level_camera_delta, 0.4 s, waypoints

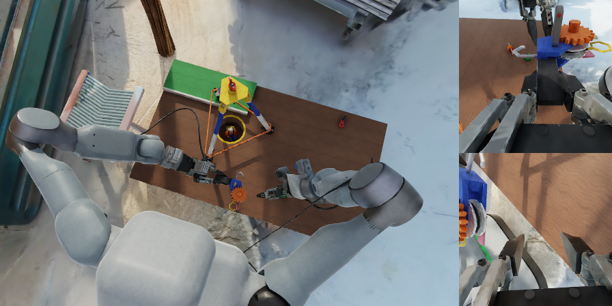R 129 1252 147, -61 79 -2, 74 58 35, 48. L -13 1209 191, 85 44 -28, -29 -4 -95, 24. Camera 1541, 0 97 24, 100 0 0

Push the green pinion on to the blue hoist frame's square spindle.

R521518504500489480501 L545548475491509511476
